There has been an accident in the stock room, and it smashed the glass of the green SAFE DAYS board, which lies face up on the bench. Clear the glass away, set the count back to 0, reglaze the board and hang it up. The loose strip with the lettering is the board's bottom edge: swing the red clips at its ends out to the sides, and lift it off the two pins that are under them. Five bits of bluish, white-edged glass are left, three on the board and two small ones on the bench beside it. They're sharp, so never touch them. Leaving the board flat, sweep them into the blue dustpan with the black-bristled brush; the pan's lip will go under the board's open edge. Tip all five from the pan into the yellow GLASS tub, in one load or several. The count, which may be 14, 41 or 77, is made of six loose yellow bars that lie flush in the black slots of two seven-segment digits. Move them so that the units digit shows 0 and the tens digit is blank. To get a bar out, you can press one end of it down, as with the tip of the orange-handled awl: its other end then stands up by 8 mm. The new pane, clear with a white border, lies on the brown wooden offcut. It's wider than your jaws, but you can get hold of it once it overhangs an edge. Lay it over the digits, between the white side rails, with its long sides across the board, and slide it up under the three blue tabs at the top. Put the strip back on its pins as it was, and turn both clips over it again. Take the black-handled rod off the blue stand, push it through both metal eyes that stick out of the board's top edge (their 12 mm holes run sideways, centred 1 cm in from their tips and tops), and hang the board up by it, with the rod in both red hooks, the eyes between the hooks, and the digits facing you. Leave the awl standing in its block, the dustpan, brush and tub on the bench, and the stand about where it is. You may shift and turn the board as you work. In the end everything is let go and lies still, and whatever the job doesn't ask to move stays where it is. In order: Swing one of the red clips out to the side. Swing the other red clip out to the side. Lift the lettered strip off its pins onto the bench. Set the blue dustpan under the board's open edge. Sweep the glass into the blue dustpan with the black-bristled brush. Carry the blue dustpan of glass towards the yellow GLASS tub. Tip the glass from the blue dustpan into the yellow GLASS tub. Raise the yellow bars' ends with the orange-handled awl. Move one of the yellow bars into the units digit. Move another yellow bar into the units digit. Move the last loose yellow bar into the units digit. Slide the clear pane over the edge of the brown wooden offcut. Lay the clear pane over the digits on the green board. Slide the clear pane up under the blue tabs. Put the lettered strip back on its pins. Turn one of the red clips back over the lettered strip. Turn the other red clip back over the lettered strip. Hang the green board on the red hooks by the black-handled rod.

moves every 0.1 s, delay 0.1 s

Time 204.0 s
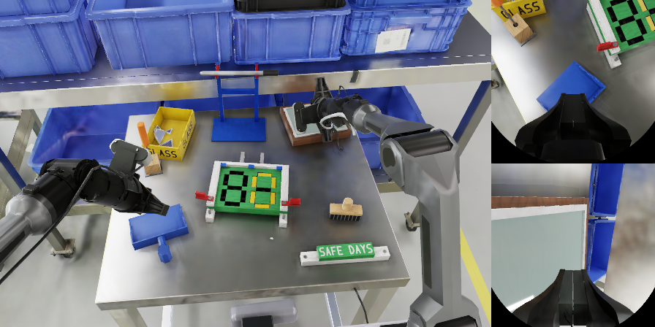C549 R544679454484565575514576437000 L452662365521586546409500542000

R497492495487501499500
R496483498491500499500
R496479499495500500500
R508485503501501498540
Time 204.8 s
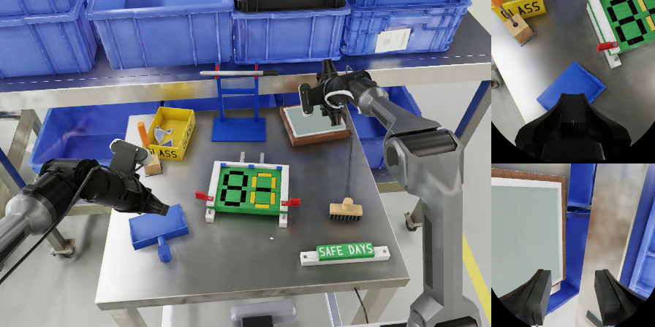C549 R550668457491567574516574435053 L452662365521586546409500542000

R538477510519500494524
R534475507519498494508
R525480499518494496500
R519484493517490497500
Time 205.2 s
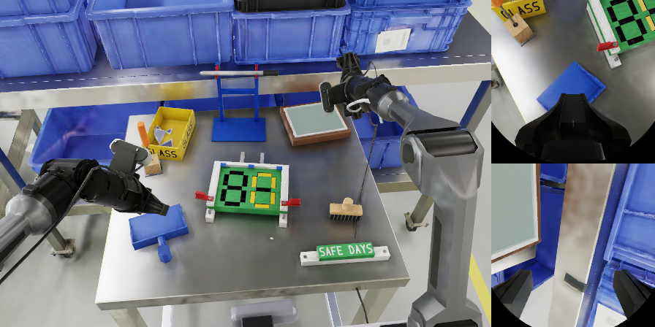C549 R564660461495550586521585452084 L452662365521586546409500542000

R508494484513486500500
R500502478509483502500
R490511470504482504500
R486517465500482506500
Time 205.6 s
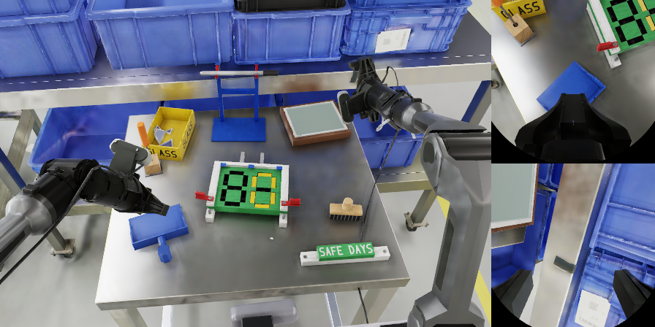C549 R568657454479536591529591470084 L452662365521586546409500542000

R488515475499488506500
R488518474496489507500
R487522471494489508500
R489523472494491508500
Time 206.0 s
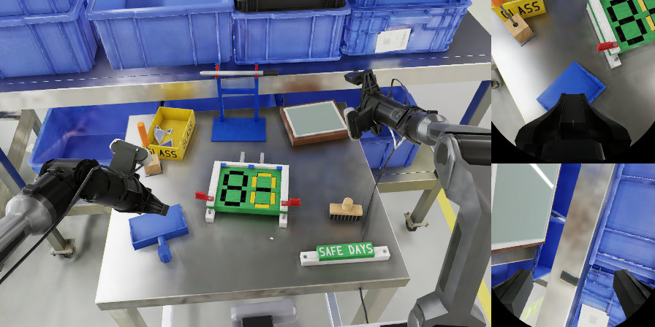C549 R564660445465536587530592475084 L452662365521586546409500542000

R488524470492491509500
R487525468491491510500
R488524469491492510500
R487522468491492510500
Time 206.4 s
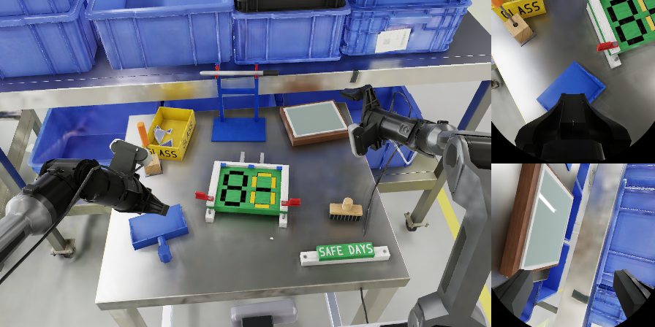C549 R560664434451538579528592474084 L452662365521586546409500542000

R487519469491492509500
R488516472492493508500
R491515477492495508500
R495514486493499507500
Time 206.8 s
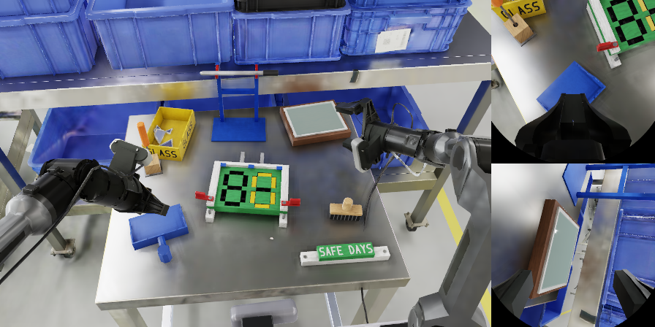C549 R555665424440539570528592472084 L452662365521586546409500542000

R496518496495501506500
R496521502496501504500
R496521504496502504500
R496524505496502504500
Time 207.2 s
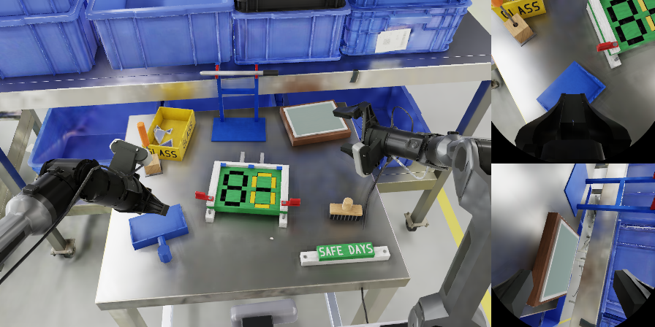C549 R554666421437538567528592474084 L452662365521586546409500542000

R495523506497502504500
R495523506497502504500
R495522507497502503500
R496522508498502503500
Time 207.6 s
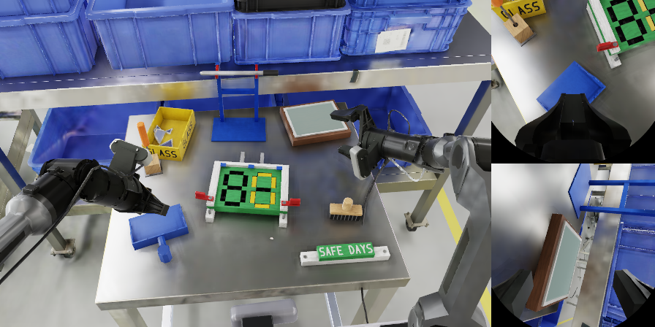C549 R552668421436538567529592476084 L452662365521586546409500542000

R497521507498503504500
R498518506497503504500
R499516505496503505500
R499515504495503505500
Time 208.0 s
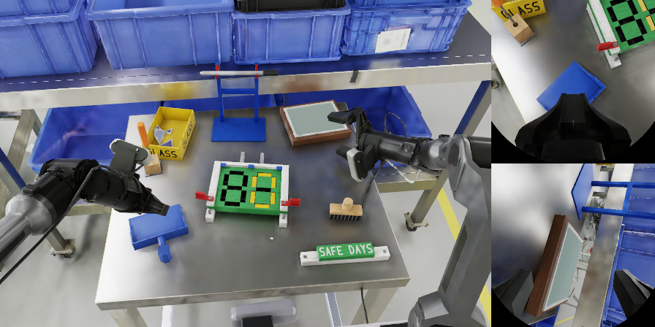C549 R551670422436537567531593478084 L452662365521586546409500542000

R499515504495503505500
R499515504495503505500
R500512503496503504500
R500506502498502503500
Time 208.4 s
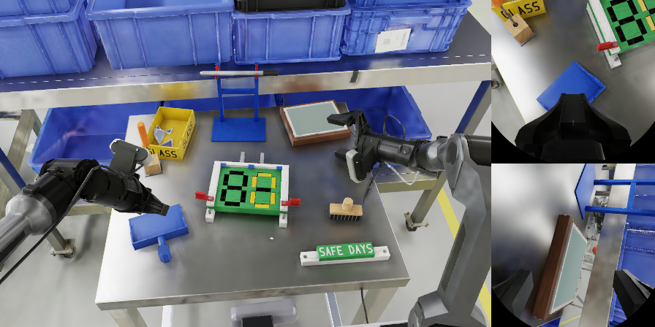C549 R552673423436538567528593475084 L452662365521586546409500542000

R500502501
hold
hold
hold
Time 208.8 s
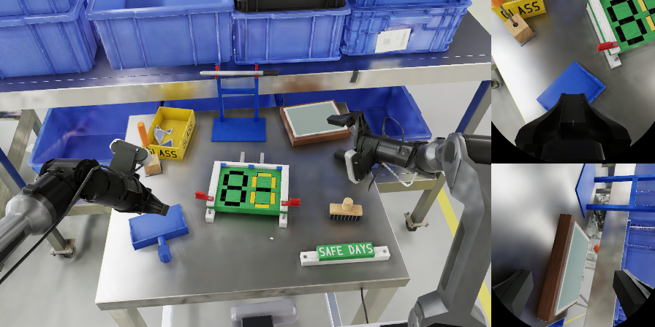C549 R551674423436537568526593473084 L452662365521586546409500542000

hold
R501491507500500499460
R503482515501501498460
R505473522501502497460
R507468525501502497460
